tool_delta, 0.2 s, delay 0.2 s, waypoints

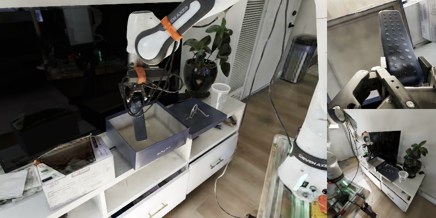R -90 446 749, -7 100 -2, -92 -8 -38, 50. Camera 918, 2 53 85, 100 -5 0

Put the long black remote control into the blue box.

R475505570506501495462
